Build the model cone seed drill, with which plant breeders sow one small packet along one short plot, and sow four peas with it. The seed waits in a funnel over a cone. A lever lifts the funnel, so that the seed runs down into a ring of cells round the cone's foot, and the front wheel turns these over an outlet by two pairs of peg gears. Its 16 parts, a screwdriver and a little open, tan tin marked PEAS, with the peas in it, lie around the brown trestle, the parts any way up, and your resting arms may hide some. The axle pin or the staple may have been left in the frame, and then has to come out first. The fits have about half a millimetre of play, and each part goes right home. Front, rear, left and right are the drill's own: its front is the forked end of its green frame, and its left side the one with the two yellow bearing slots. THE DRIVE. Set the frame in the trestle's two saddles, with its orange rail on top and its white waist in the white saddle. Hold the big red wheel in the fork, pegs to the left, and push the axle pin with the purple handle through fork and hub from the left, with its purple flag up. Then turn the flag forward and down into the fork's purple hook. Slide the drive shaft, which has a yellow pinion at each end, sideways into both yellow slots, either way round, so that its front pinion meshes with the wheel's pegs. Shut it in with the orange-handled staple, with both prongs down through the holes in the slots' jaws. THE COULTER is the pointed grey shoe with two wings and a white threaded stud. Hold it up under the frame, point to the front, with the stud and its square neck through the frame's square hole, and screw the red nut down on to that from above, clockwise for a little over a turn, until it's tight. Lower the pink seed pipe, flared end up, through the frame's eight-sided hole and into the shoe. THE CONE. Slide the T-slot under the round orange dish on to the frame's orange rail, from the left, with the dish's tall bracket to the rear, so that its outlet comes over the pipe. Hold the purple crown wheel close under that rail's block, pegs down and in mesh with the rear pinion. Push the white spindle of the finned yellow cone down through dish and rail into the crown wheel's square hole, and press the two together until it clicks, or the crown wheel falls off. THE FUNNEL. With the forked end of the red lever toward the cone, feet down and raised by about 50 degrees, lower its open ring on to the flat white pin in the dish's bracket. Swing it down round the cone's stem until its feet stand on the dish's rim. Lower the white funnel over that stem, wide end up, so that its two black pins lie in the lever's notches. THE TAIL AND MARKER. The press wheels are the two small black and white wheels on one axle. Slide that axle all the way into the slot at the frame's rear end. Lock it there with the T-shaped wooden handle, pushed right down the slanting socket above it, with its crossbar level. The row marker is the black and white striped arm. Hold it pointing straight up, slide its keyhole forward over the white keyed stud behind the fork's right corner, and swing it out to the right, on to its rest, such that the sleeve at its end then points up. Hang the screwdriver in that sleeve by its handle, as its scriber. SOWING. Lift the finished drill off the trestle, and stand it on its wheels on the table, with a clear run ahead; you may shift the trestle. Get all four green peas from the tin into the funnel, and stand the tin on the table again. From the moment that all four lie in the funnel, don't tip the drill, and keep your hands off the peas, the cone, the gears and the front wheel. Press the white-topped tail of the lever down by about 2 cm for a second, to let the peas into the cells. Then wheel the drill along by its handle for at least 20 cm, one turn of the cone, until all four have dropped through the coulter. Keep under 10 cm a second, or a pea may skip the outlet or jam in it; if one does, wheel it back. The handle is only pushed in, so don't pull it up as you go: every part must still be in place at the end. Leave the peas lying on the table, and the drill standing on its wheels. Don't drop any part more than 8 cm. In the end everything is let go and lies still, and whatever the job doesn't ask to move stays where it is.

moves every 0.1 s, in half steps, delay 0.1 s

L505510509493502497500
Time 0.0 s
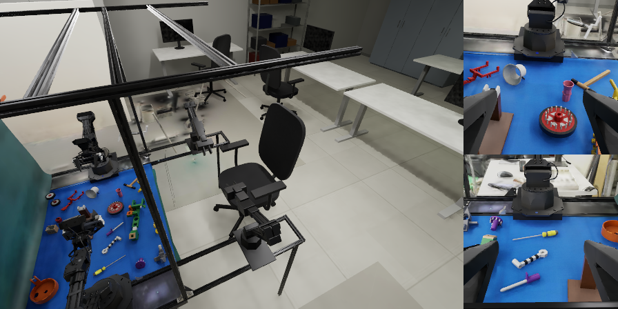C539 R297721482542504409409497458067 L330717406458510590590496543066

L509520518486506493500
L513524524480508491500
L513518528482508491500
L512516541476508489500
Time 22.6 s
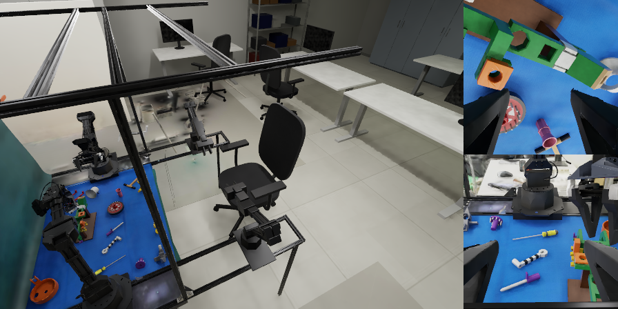C539 R297721482542504409409497458067 L288745436480594529432466565047

L499498484498536519500
L499500484498536519500
L500500482499536522500
L501500483499536522500
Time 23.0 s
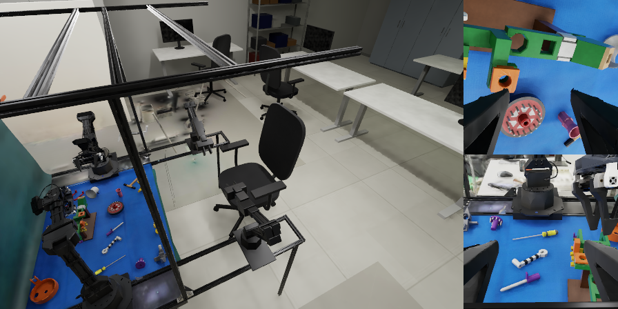C539 R297721482542504409409497458067 L289743434476591534453459578047

L501502483497536521500
R510510487514500498500 L501502483497534521500
R520520476529498494500 L501502483496534522500
R533516463537498491493 L501504483496534522500
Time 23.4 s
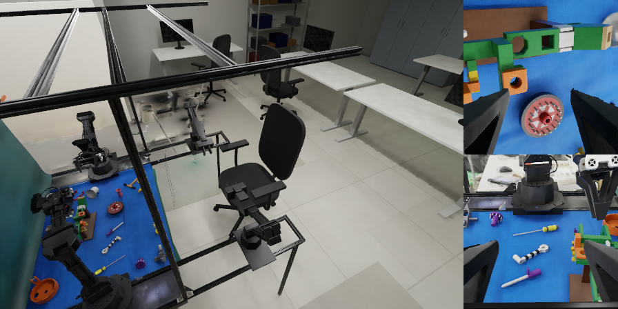C539 R297724481541509409409500459067 L291741431472588539478455587047

R544512454540498490493 L501504483495534524500
R548512450540500490492 L501504483493534523500
R548512450539504492495 L501506483493532523500
R546514449537508491493 L502510481493532525500
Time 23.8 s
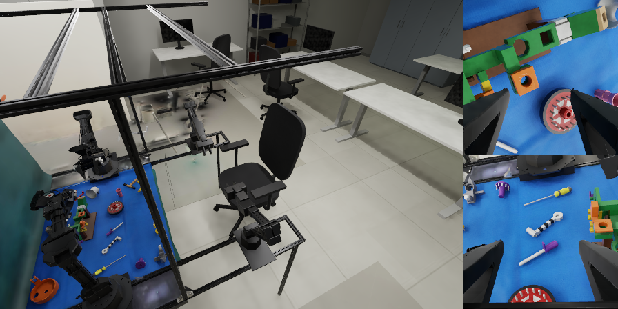C539 R303729473541531414409516462058 L292739428469584544505455589047

R546516449536510495495 L502508481494532526500
R546522449534512498493 L502510481492532527500
R546522449532510502495 L502508481492532527500
R542526449532514502493 L502510481492530527500
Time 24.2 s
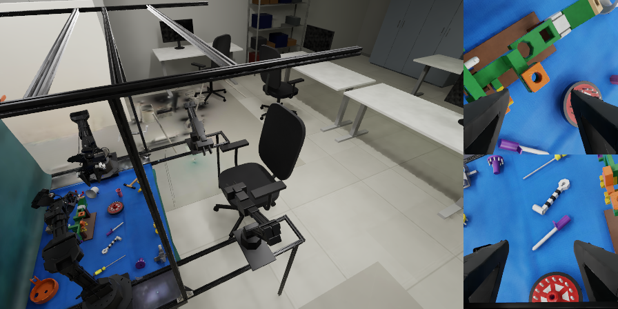C539 R310735465537551422408530476050 L294737425464580548531461587047

R542530449531518499495 L502512481492530527500
R543534452530520501493 L502512481490530526500
R543536452528522502495 L504512482490528526500
R542538453525524503492 L504512482489528528500
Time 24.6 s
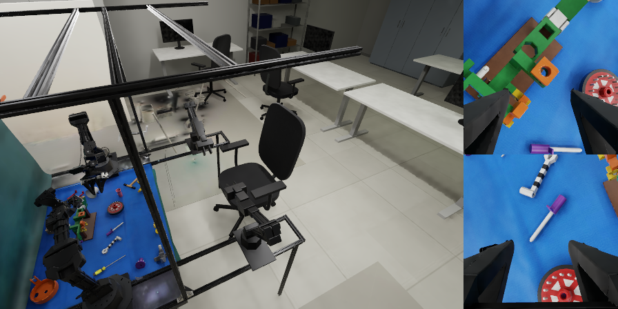C539 R317746455525570433406533499040 L297736422460575553556474579047

R541540455524526505494 L504514482489528528500
R540542457521528508500 L504514482488528530500
R537542458518530509500 L504516482488526530500
R528518473508518506500 L501516489493516519500
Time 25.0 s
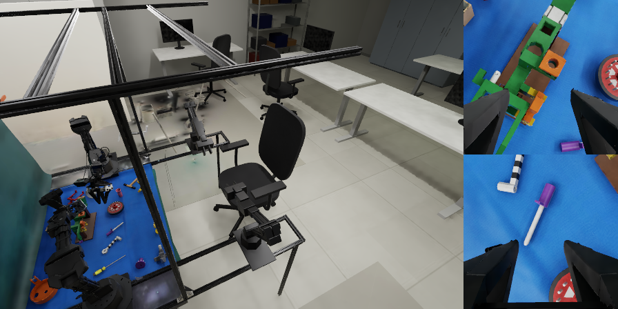C539 R321756448512580442407529521035 L299735419456570556571488570047

R526520477508518506500 L503520488491514514500
R529528472508526506500 L505524485489516515500
R524514478504518506500 L502524490491512509500
R525520481503520508500 L497520496495504502500
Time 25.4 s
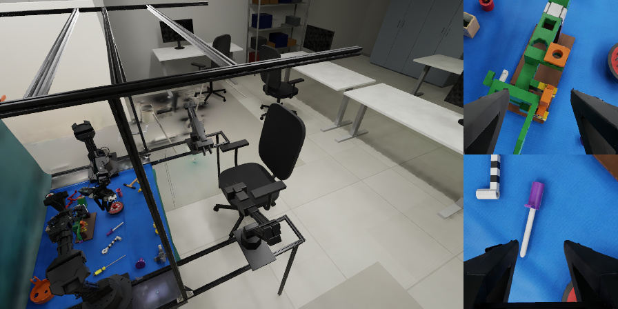C539 R324766444500586449410522538035 L301735416455568558578499562047

R527526475503526508500 L491518500
R523518480501518507500 L490520502
R523512480497514505500 L490522502
R522506477494512504500 L490522502
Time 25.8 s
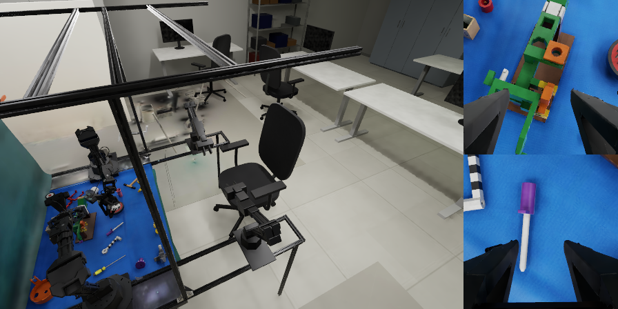C539 R327776440487588454416515552035 L301735416455567558579500561047

R524506478492512503500 L493520501
R521500479493510501500 L495512502
R520490485493504501500 L497506501
R515484487494500499500
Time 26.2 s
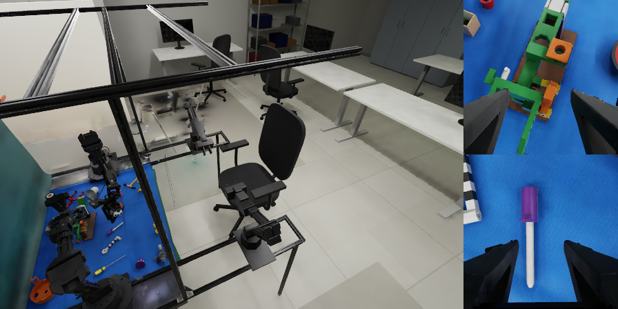C539 R328781437482588456420513558035 L300737416455569557579501561047

R512484488494500499500
R512484488494498499500
R510482487494498499500
R509482486494498499500
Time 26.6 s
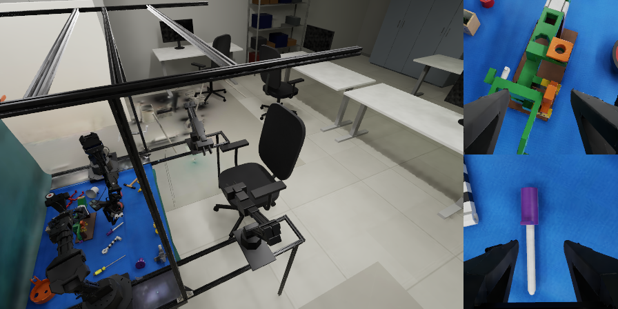C539 R329785436480588456420511559035 L300738416455569557579501561047

R508482484494498499500
R507476486492500498500
R508470488492500498500
R507468490493498497500
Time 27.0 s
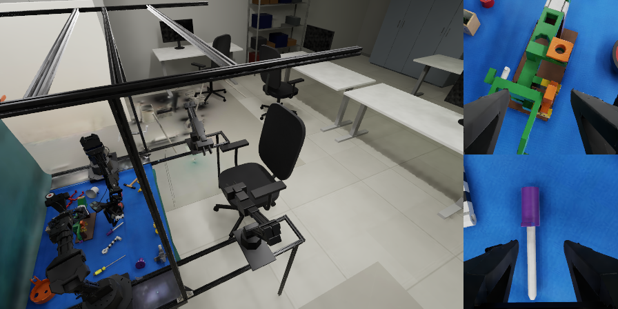C539 R329787436480588456420511559035 L300738416455569557579501561047

R509468491493498497500
R506468492493498497500
R506468492494500499500
R505468494495500497500
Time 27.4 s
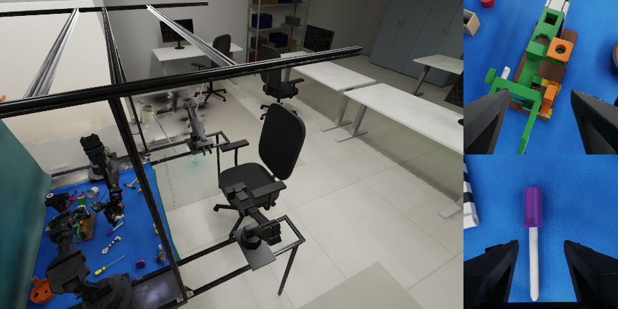C539 R329787435480587456420511559035 L300738416455569557579501561047

R505472494
R505476494
R504484495
R504492497
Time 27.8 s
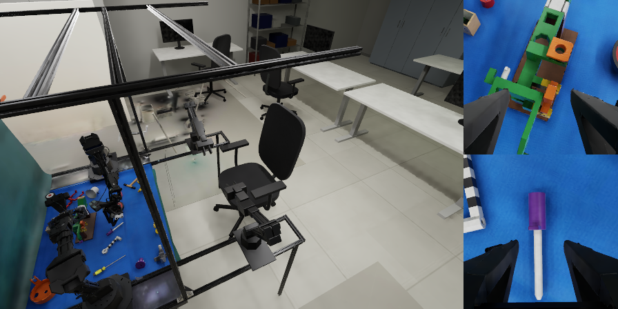C539 R329784434480587455420513559035 L300738416455569557579501562047

R503496499
hold
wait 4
R498496510507500514500
R492496523516504527500
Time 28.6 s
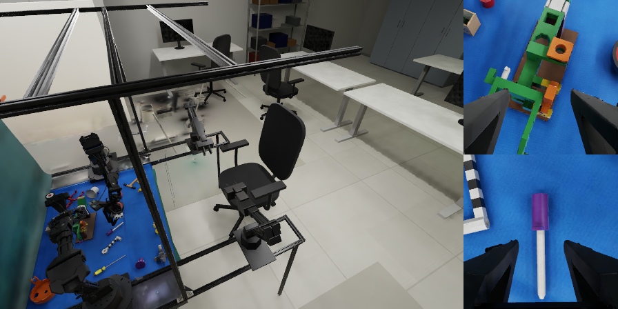C539 R329782434479587454420512559035 L300738416455569557579501562047

R501498525521502534493
R514510527525500536493
R522514524523498531494
R521514521519500525500
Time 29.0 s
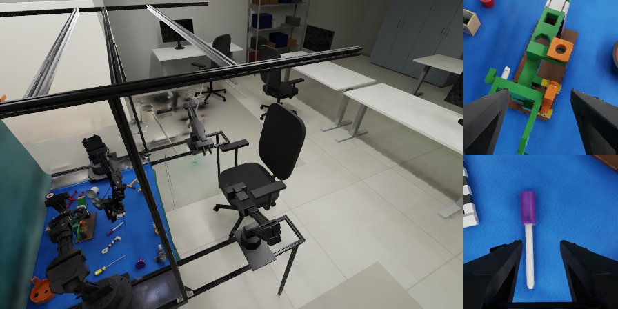C539 R330778437465586463420494560029 L300738416455569557579501562047

R518516517517500519500
R509518513514500513500
R507520508509498509500
R510520502506498505500
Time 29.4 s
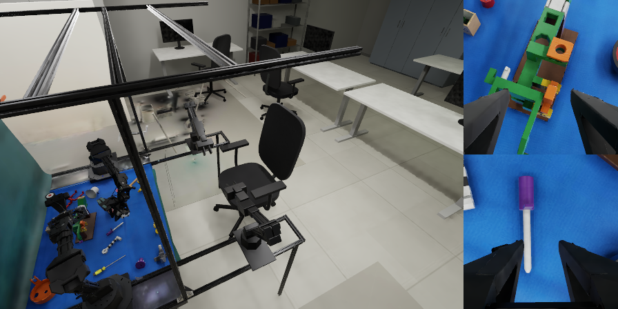C539 R333778439458585469421482558027 L300738416455569557579501562047

R514522502506498505500
R516522503506498505500
R514522504506498505500
R506522505506498505500
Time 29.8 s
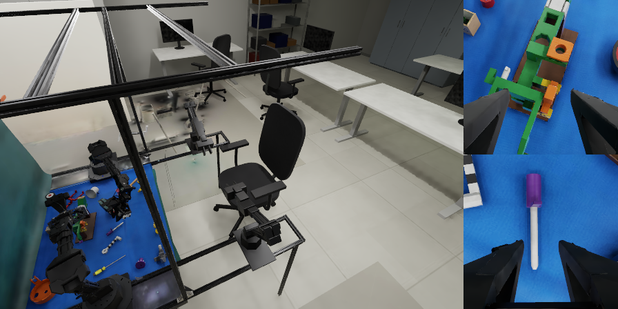C539 R336777438458585469421481558027 L300738416455569557579501562047

R502522505505498504500
R500522504505498504500
R499524506505500504500
R499522506505500504500
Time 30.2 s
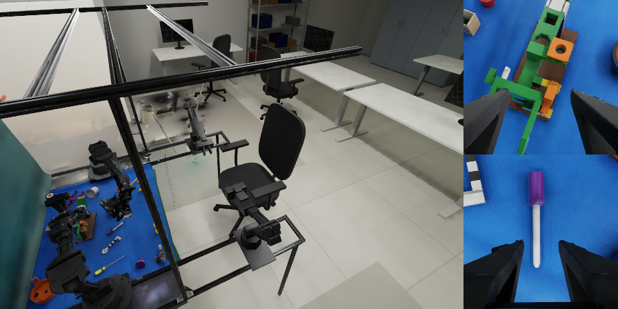C539 R336778438457585470420480557027 L300738416455569557579501562047

R500516504
R499510502
R502504501
hold
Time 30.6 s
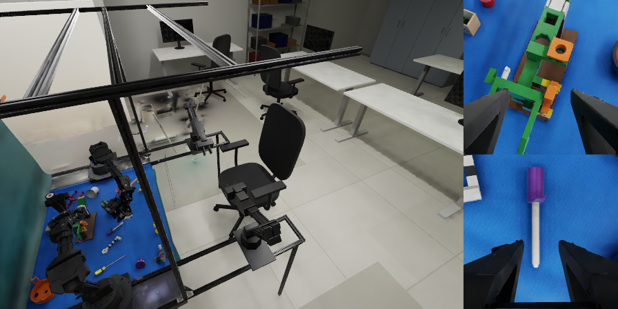C539 R336780439456585471421478557027 L300738416455569557579501562047

hold
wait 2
R500506480492498489500
R499510464484496482500
R495508464484498482500
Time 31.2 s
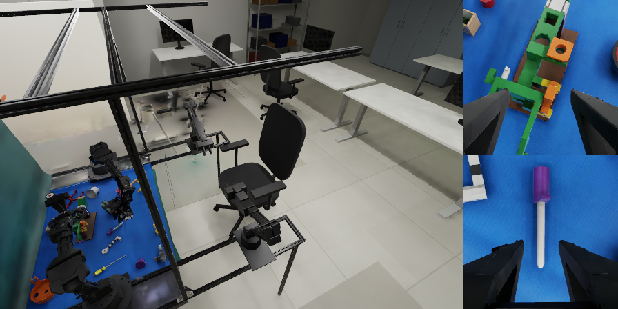C539 R338783437461586468418483555027 L300738416455569557579501562047

R477496469484502482507
R468486474486504482507
R468482478487504485505
R470482488490504489500
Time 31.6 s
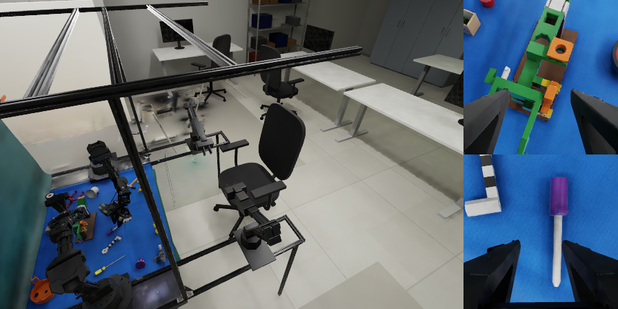C539 R335785433468587462417494556033 L300738416455569557579501562047

R475482497493504492500
R475482501495506496500
R477482502497504496500
R475482501497504496500
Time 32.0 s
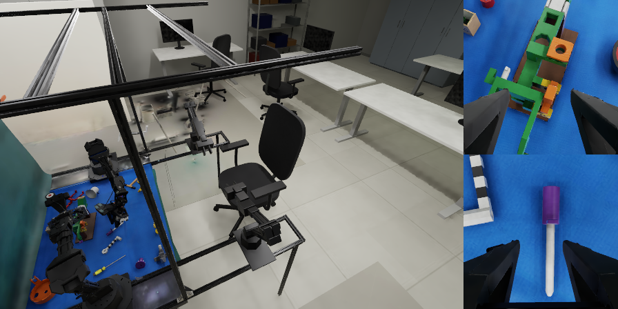C539 R333785433470587461418497557033 L300738416455569557579501562047

R478484499497504496500
R484482497496504498500
R488480497495504497500
R488482497496504498500
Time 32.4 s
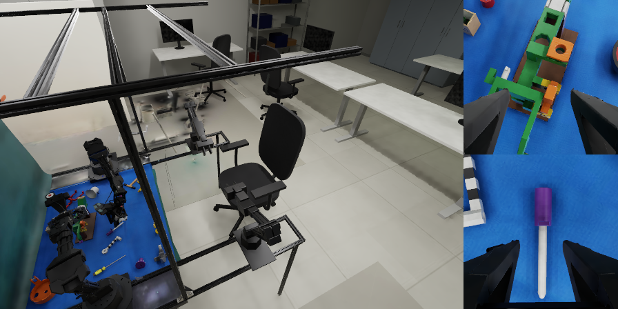C539 R332785434470587461418497557033 L300738416455569557579501562047

R490482498
R491482496
R491486496
R492492498
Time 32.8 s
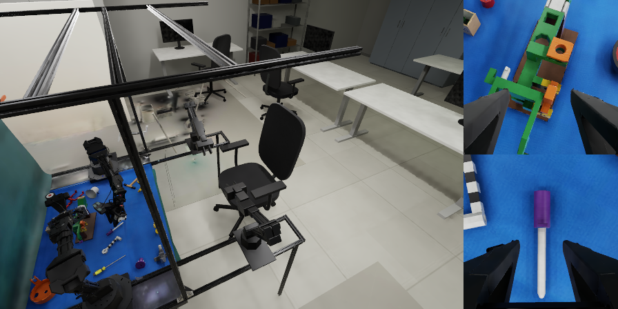C539 R331784434470587460418498558033 L300738416455569557579501562047

R496498500
hold
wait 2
R505498513505502504495
R509492524507502508495
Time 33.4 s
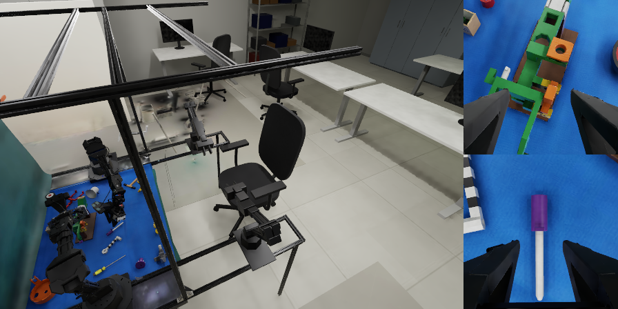C539 R330783434469587461419498559033 L300738416455569557579501562047

R513490528507502508500
R523490526506498507500
R525492523504498506500
R526492515
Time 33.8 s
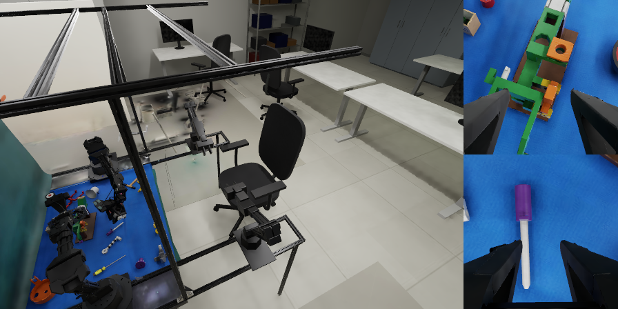C539 R330782438464586465421491561029 L300738416455569557579501562047

R526494506503496499500
R528498502
R528502502
R523504502
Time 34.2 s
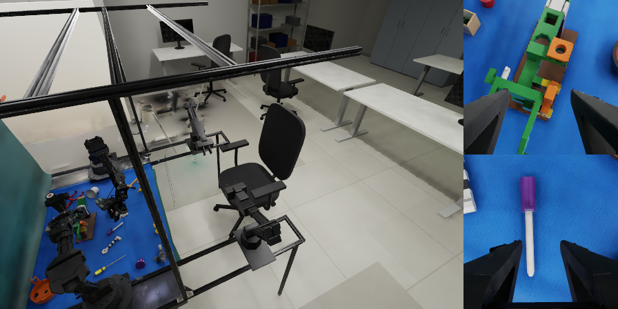C539 R332779439464587465421492560029 L300738416455569557579501562047

R518512504
R514516504
R511518505
R511518505
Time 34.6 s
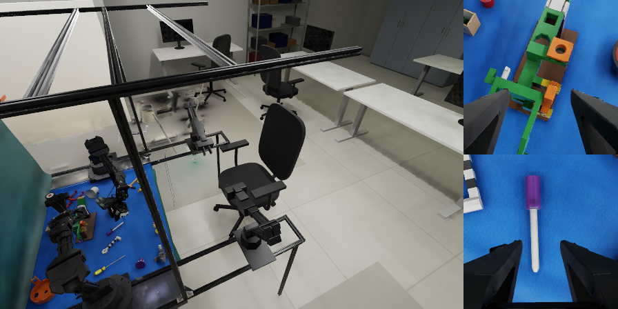C539 R334778439464587465421492560029 L300738416455569557579501562047

R509514504
R508508502
R504504502
hold
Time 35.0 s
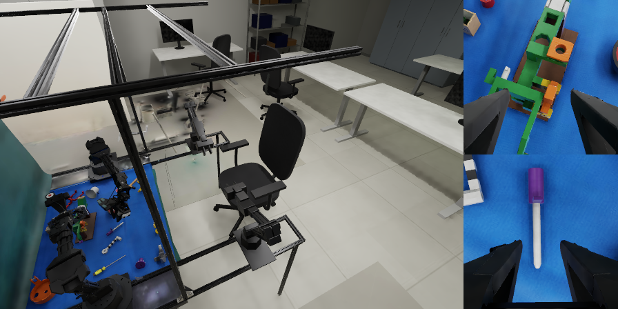C539 R335780439464587465420491559029 L300738416455569557579501562047

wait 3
R495504482494500493500
R492506470491498487500
R486510465489500486500
R476504467491502487500
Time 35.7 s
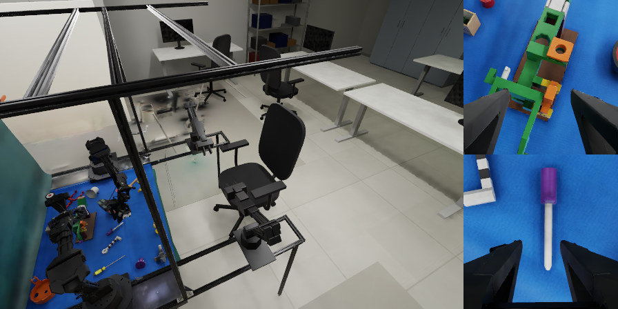C539 R337781437469587462418496557029 L300738416455569557579501562047

R479498475492502489500
R478494485494504495505
R478488494495504496505
R477486498
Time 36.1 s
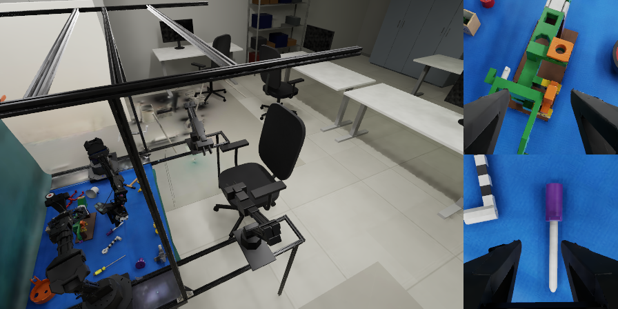C539 R334785434473587460418501557033 L300738416455569557579501562047

R475484497497504496500
R470486497496506498500
R475484497496506498500
R484482497
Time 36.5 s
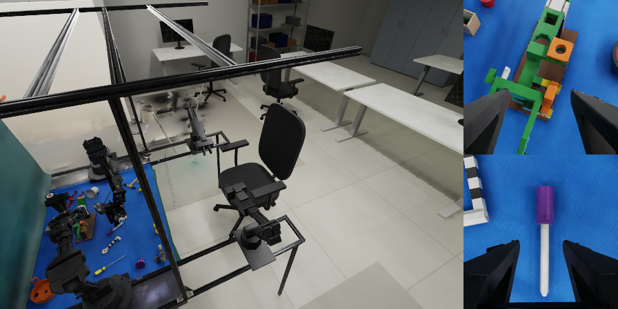C539 R332785434473587460418501557033 L300738416455569557579501562047

R487482494
R489482495
R489482495
R489482495
R491486496
